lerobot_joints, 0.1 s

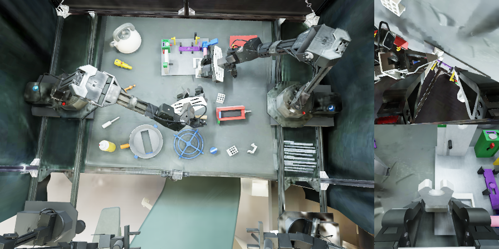R joints -32 11 45 103 24 51, 136 -71 38, -4 70 -71, 100 6 1, 37. L joints -16 39 -7 60 72 22, 45 -49 71, 79 -24 -57, -14 83 -54, 50. Camera -291 -28 1016, 18 0 -98, 4 -100 0
{"right_j1.pos": -31.6, "right_j2.pos": 10.6, "right_j3.pos": 44.9, "right_j4.pos": 102.7, "right_j5.pos": 24.0, "right_j6.pos": 50.5, "right_grip.pos": 59, "left_j1.pos": -15.6, "left_j2.pos": 39.3, "left_j3.pos": -6.7, "left_j4.pos": 59.6, "left_j5.pos": 72.0, "left_j6.pos": 22.2, "left_grip.pos": 78}

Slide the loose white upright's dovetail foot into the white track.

{"right_j1.pos": -33.3, "right_j2.pos": 11.8, "right_j3.pos": 43.7, "right_j4.pos": 101.3, "right_j5.pos": 24.7, "right_j6.pos": 51.3, "right_grip.pos": 0, "left_j1.pos": -15.6, "left_j2.pos": 39.3, "left_j3.pos": -6.7, "left_j4.pos": 59.6, "left_j5.pos": 72.0, "left_j6.pos": 22.2, "left_grip.pos": 78}
